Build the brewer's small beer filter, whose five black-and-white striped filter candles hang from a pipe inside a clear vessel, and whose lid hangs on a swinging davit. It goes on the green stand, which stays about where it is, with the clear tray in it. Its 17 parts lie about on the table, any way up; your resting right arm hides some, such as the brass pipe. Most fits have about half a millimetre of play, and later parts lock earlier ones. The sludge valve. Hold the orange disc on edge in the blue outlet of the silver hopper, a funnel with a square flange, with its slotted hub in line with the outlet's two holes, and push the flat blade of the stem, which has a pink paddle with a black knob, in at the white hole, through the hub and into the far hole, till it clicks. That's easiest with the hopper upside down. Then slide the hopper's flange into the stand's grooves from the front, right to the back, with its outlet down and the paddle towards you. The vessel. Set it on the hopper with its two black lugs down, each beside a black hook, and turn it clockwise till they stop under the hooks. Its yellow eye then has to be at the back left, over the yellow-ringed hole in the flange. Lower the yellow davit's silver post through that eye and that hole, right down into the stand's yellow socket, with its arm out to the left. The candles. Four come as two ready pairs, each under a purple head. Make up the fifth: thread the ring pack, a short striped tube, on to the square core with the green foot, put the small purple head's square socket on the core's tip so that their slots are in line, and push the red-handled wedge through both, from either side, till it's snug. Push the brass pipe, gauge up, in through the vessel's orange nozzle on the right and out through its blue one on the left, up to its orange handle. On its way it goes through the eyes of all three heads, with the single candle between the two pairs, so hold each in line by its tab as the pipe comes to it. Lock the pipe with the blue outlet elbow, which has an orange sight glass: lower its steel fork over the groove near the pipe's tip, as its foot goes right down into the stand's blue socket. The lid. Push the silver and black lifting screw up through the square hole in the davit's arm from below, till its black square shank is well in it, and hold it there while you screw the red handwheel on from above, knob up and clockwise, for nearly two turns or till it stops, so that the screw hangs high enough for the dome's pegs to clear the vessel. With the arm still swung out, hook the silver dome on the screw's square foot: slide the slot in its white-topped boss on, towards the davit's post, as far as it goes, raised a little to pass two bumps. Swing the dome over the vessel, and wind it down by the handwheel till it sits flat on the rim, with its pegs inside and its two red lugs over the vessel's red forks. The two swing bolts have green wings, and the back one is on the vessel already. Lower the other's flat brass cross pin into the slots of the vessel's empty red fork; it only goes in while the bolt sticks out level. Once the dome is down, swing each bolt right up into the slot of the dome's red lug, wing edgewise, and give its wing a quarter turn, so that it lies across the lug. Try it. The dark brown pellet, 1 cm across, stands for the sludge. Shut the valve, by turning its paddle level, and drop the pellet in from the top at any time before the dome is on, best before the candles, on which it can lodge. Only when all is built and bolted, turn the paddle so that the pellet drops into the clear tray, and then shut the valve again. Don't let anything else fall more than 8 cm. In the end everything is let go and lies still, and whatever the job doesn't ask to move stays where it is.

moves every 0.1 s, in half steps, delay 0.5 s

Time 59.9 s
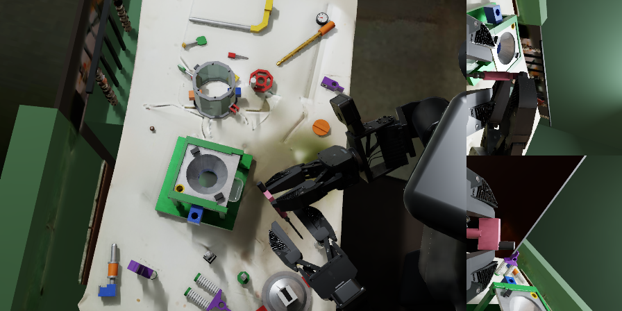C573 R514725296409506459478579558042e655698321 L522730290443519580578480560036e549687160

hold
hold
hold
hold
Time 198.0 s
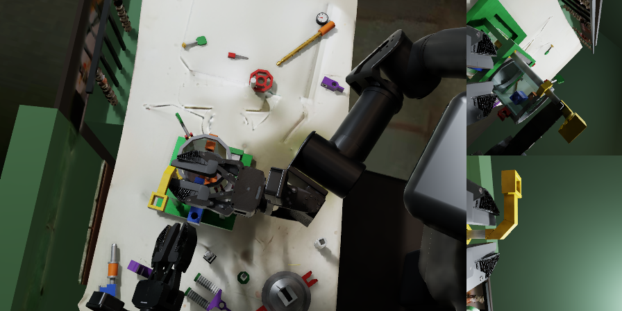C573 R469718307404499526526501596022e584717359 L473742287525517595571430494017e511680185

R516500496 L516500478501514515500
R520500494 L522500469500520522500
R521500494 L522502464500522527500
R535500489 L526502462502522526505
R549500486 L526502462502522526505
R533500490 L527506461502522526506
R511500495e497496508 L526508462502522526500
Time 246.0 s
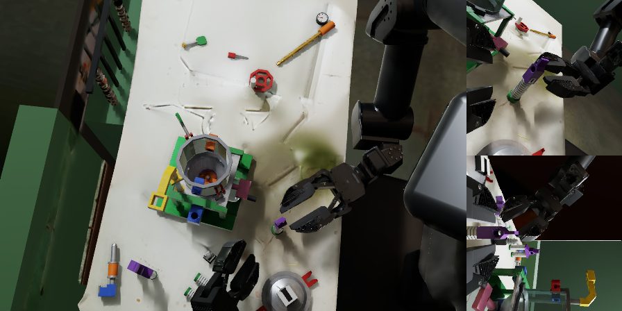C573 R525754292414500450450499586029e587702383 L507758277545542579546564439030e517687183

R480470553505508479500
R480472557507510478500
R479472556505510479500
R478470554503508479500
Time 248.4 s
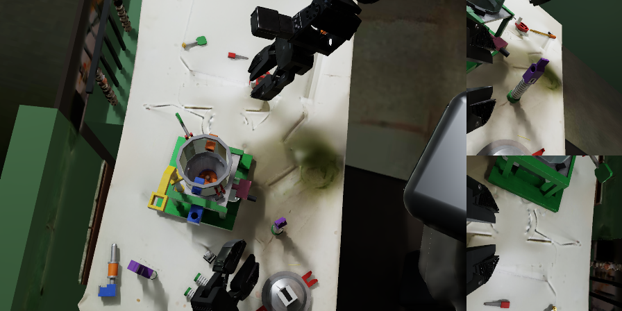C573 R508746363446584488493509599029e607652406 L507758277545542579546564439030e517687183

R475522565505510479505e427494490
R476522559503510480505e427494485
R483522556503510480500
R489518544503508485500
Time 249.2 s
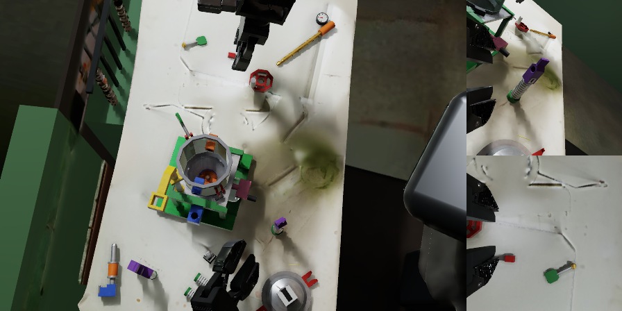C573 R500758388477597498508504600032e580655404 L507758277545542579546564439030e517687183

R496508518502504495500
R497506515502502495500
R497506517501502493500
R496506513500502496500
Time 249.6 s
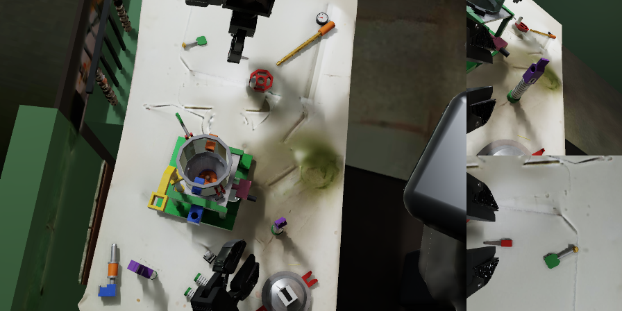C573 R498761394485599500512502599033e571655401 L507758277545542579546564439030e517687183

R496502513
R501502506
hold
hold
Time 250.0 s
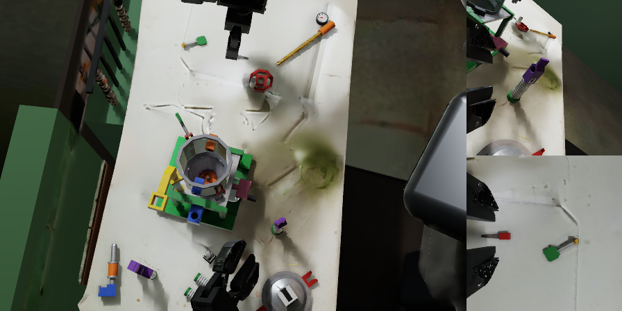C573 R497762397490599501514501599033e567656399 L507758277545542579546564439030e517687183

hold
R500522500
R499538498
R506544495
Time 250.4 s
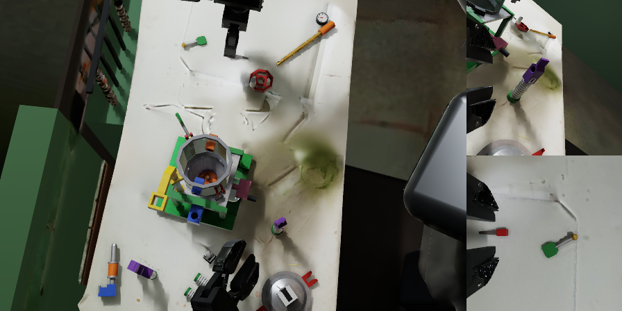C573 R497763399491600501515501599033e565656398 L507758277545542579546564439030e517687183

R505536497
R504522498
R503518501501500497494
R501518502501500497494
R502518499502500499495
R503518501
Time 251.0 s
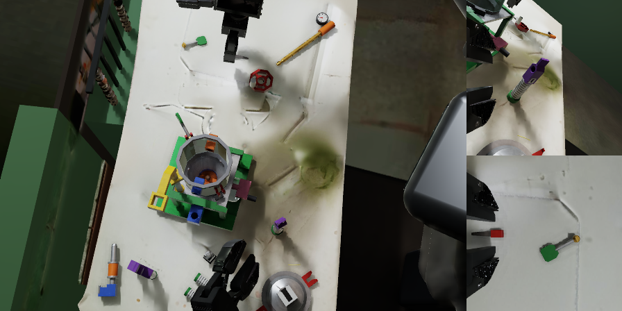C573 R496769398490600501515500599033e564659397 L507758277545542579546564439030e517687183

R503518501
R502518499
R503514501
R503508501
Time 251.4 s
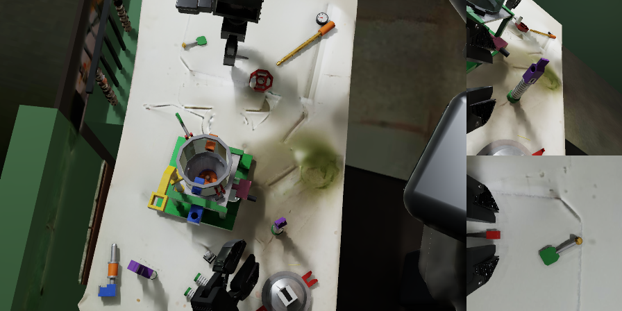C573 R496772398491600501515500599029e562660396 L507758277545542579546564439030e517687183

R503506501
R504506500
R504506500
R504506500
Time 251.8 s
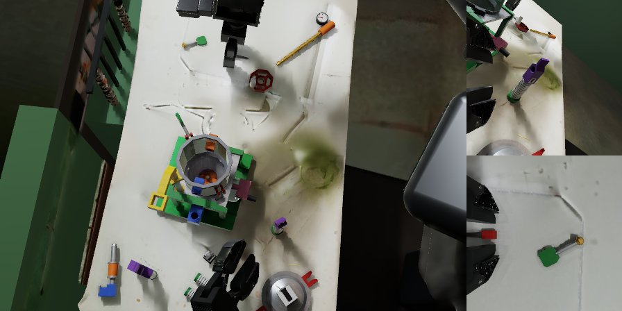C573 R496775398491600502515499599028e561662395 L507758277545542579546564439030e517687183

R504506500
R504506500
R504506500
R504506500499500498472
R504506500499500498472
R505504497499500498480
R507504496499500498489
R507504496499500498489
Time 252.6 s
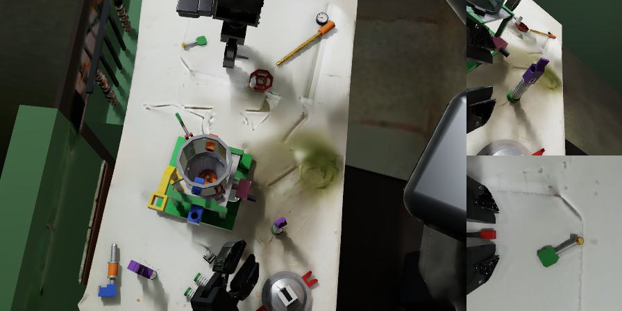C573 R496775398491600502515500599028e561662395 L507758277545542579546564439030e517687183

R506504495499500498489
R506504495
R507504496
R507504496
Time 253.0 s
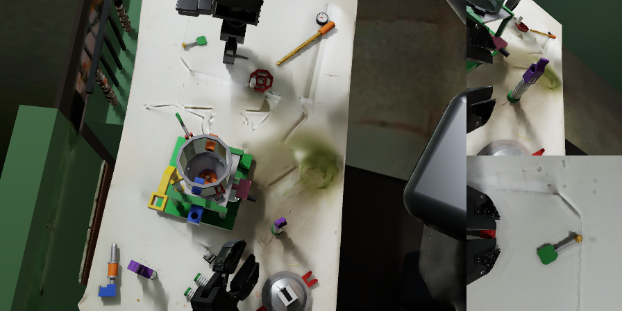C573 R495775398491600502515499599011e561662395 L507758277545542579546564439030e517687183

R507504496
R505504497
R505504497
R505504497
R507504496
R511474495497500499490 L510488484502492495500
R512444494496502500490 L519476468505484488500
R500442500 L516482465504486489500
R513450491488504511490 L519480468505486488500
R538450483480508514490 L524470463508480485500
R542454490481510512490 L526476458506480486500
R536456473479508515490 L526480467505480484500
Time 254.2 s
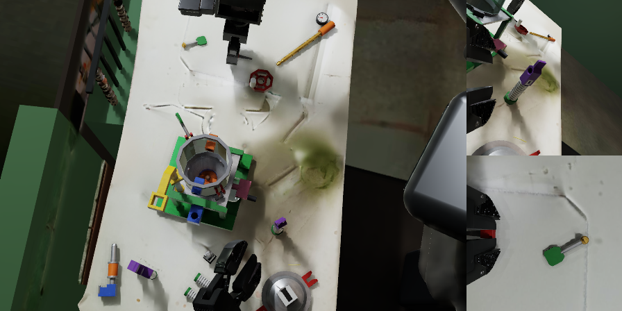C573 R498772398492600501516500599011e564660397 L508756275543540581550564442030e519686180

R540454468475510517490 L529480474509476482500
R536468477481508512490 L523488479506482486500
R528474463480508513490 L527496486503484485505
R532474443474510515490 L523492497509476482505
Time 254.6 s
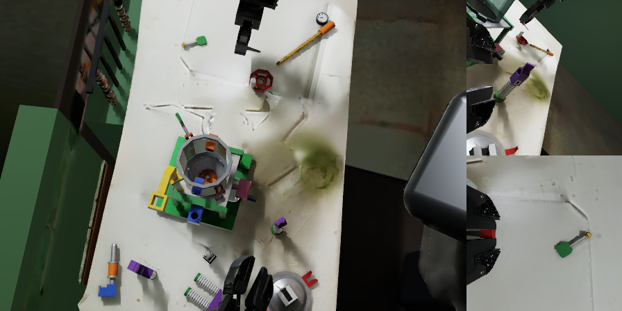C573 R503762397486599492520510597011e576656403 L512750268536532588563561452030e526682170

R529484460483508511490 L525498496506482486500
R522492451483506511490 L526504498504484487500
R520492434478510514490 L522500504508480485500
R527498439479508508490 L526504503506484486500
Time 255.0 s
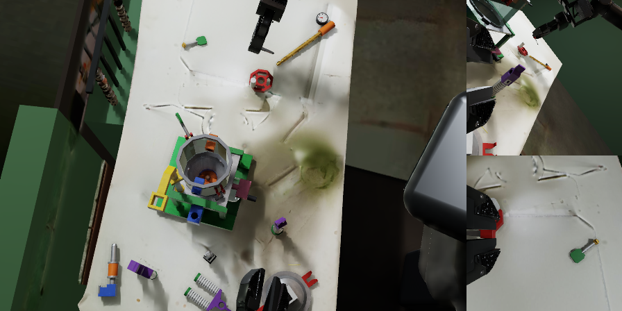C573 R510754392474594479525527593011e593653406 L517747264526524594575556465031e533679163

R524500436481506507490 L525504501504484487500
R517498431480510513490 L523502502506482486500
R522502428479508511490 L526502503505482484500
R523504426479508508490 L525502505505482484500
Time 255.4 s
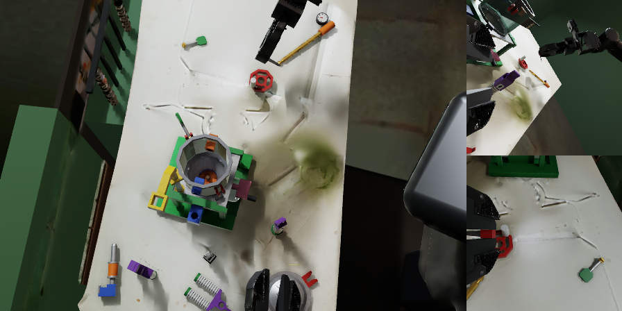C573 R515750382463587468528543586011e606652406 L520746265513516598585549481035e537678160

R520502425479510511490 L524502503508480485500
R523502426479508511490 L524502503506482486500
R524504427480508510490 L525504510505484484500
R520502425479510511490 L520504512508482485500
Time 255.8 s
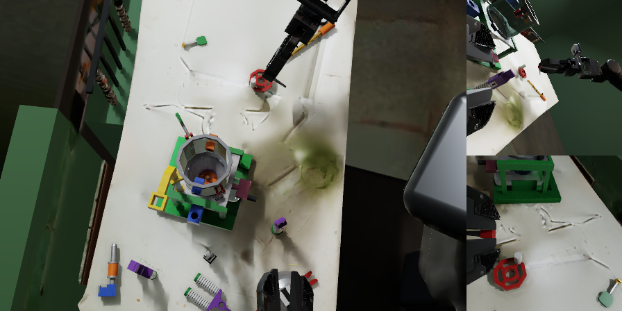C573 R518749370453578459528557577011e614651405 L524746266501510599591541495035e540679159

R523504426478508509490 L518506513508482485500
R524504427478508509490 L516510519508482485505
R520502425479508511490 L508512525507480483505
R523504426480508510490 L506514526507482483500e522536513
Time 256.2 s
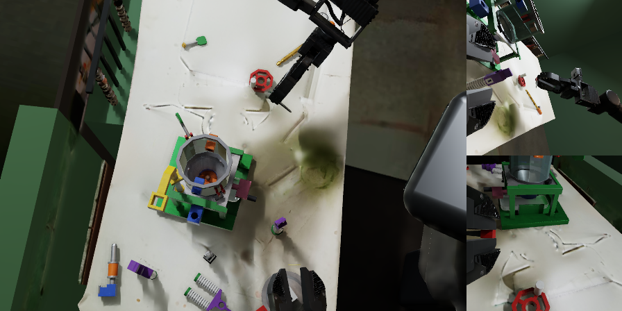C573 R520749356443567452527570566011e619651404 L528746267488506599594531510035e543681158

R518506426478510509490 L498520537508480485500e525548523
R516510425474510511490 L488530547509476482500
R515510441479508508490 L489524539508482485500
R506518445479508508490 L488526538507482487500
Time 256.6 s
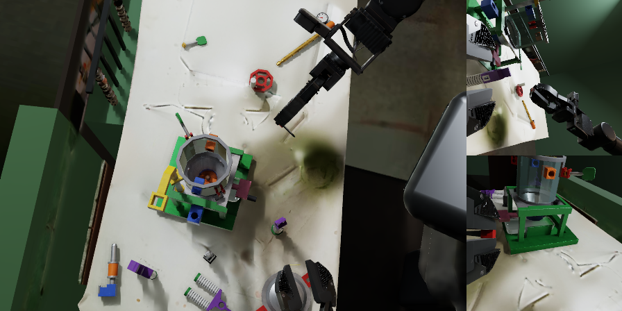C573 R523748342434553447524582552011e618653404 L530747270474502597595520525037e546686160

R490518440473512514490 L482530543506480486500
R479532441470512515490e392596472 L494518532504488491500
R469538457472514516490e408594460 L497506508
R479528477487506509490 L499504498
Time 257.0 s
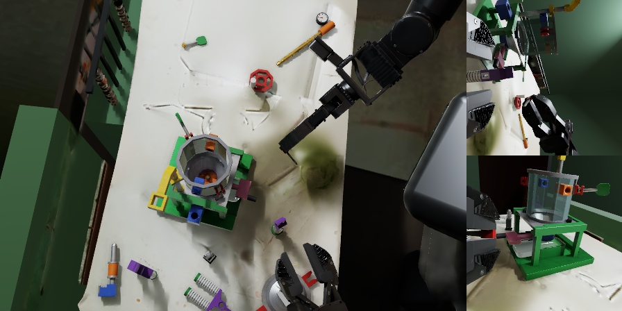C573 R524748328426538445519591537011e609661404 L529751278460500592592507539039e550695165

R480522483488506506490 L497502499
R470520486485508510490
R471520479487506509490
R477518489490506507490
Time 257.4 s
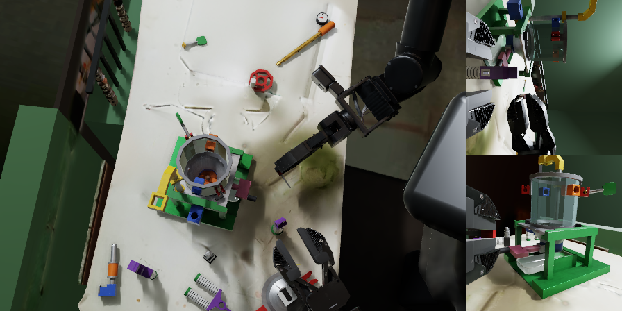C573 R520752317417517447510598516011e593675401 L527755284451500587587499549039e552702171

R491508487496504505490
R503506485
R508504485
R505500484497500499490
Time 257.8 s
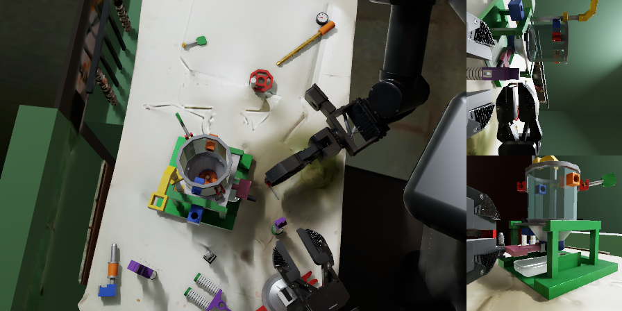C573 R515756312414506449504600505011e585686395 L527756284451500587587499549039e552702171

R504500487
R504500487
R504500487498502501490
R503500487
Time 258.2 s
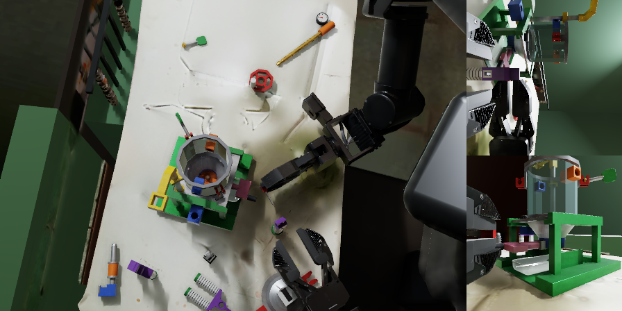C573 R514758310413502451502600502011e584691391 L527756284451500587587499549039e552702171

R502500495
hold
hold
hold
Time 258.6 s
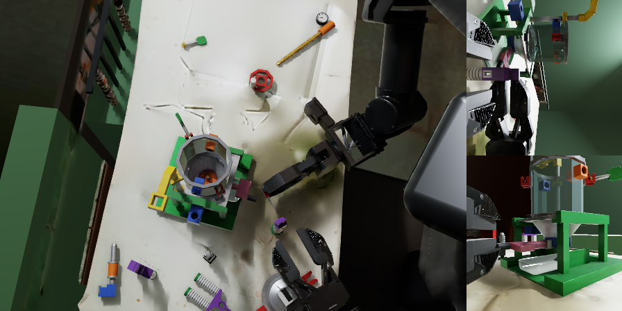C573 R515758307413502451502600501011e583693390 L527756284451500587587499549039e552702171

L494500510
L488502520502498499500
L486500521
L488500517500496500500
L493500508
L496498509503500501496
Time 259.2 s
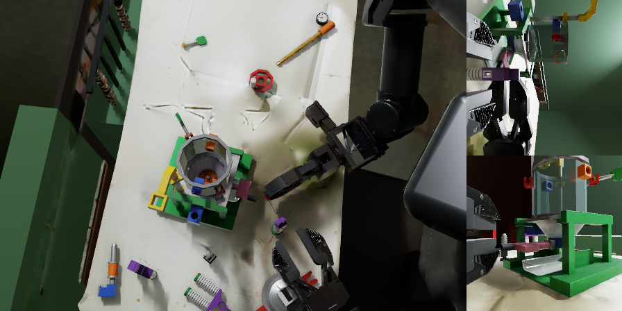C573 R515758306413501452501600500011e583694389 L526756285451500587587499549039e552702172

L496500509
L492500511
L492498511
L494500510
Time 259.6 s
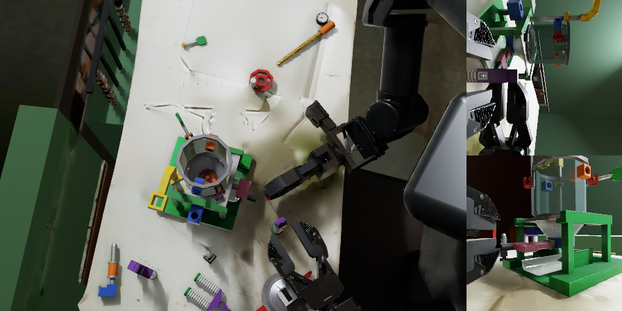C573 R515758306412501452501600500011e583694389 L524756288449500586586499551039e552704174

L496498506
hold
hold
hold
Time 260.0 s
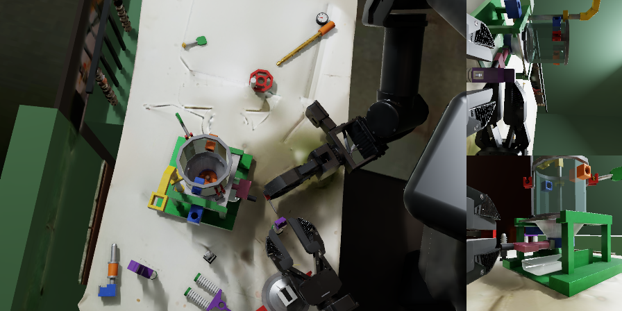C573 R515758306412501452501600500011e583694389 L523756290449499586586499551036e551705175

L500500500500500500472
L500500500500500500472
L500500500500500500479
L500500500500500500489
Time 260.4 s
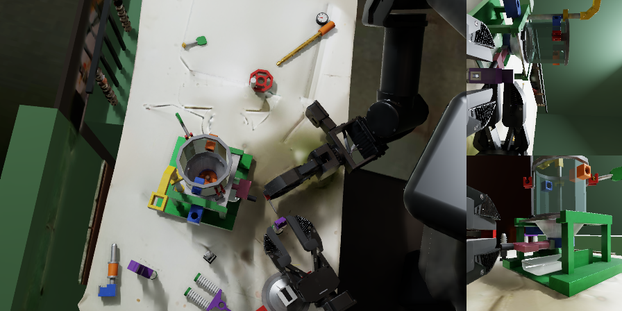C573 R515758306412501452501600500011e583694389 L522756291449499586586499551036e551706176

L500500500500500500489
L500500500500500500489
hold
hold
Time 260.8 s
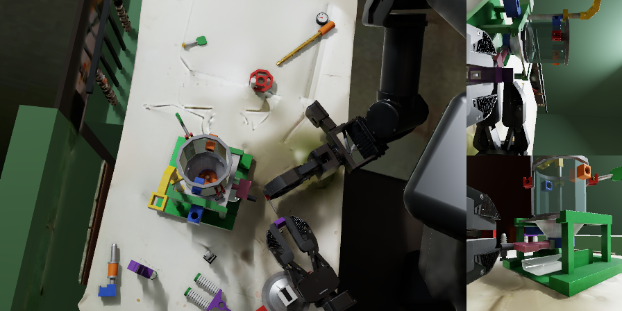C573 R515758306412501452501600500011e583694389 L522756291449499586586499551019e551706176

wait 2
R499502494501498502490
R498504487503498501490
R501504484505496502490
R503504487
R504502491
R504502491
R504502491
R504502494
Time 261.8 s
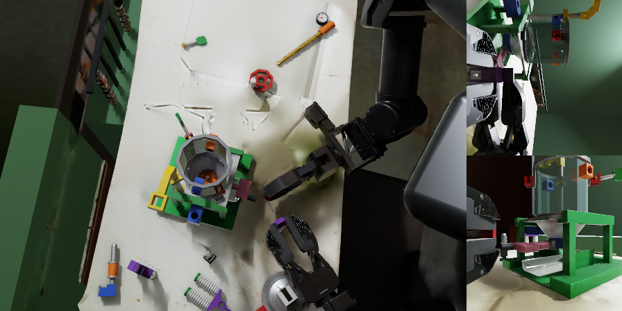C573 R514758305413501451501600501011e583695389 L522756291449499586586499551020e551706176

R503502496
R503502496
R503502496
R503502496
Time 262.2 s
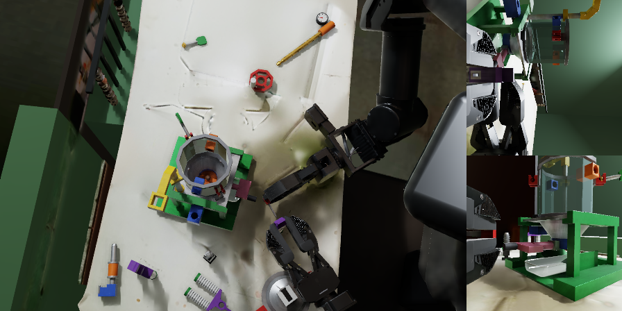C573 R515758303413501451500600503011e582695388 L522756291449499586586499551020e551706176

hold
hold
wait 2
R499502498
R499504498
